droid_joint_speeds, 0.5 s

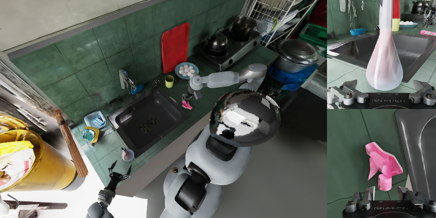R joints -160 -1 111 128 -28 17 -72, 346 -380 56, 24 -8 -97, 51 86 5, 42. L joints 83 -19 -19 -83 -57 -22 64, 399 283 41, 33 -91 -25, -94 -34 0, 102. Camera 57 308 1064, 32 -43 -85, -80 -60 0

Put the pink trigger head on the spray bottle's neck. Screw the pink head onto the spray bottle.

[-0.04, 0.00, -0.04, -0.08, -0.04, 0.05, 0.12, 0.59, -0.11, -0.08, 0.07, -0.02, 0.10, 0.07, -0.06, 0.00]
